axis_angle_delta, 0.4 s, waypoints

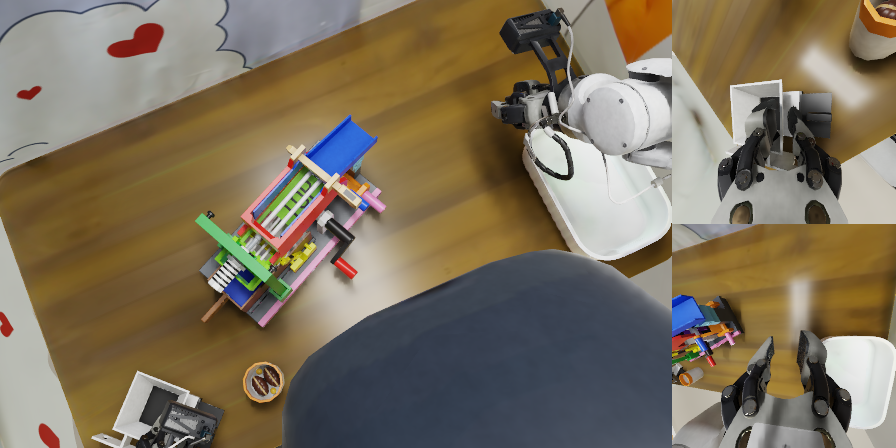R 406 -347 180, 52 16 -84, -5 -97 -22, 33. L 204 276 39, 66 -21 -72, -65 -65 -40, 13. Camera 179 25 1030, 20 -9 -98, -42 -91 0

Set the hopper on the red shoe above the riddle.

right position: 0.0 0.0 -0.1; rotation: 0.15 0.80 0.59 0.1
left position: 0.2 0.0 0.1; rotation: 0.37 -0.86 -0.35 0.8; gripper: 0.0
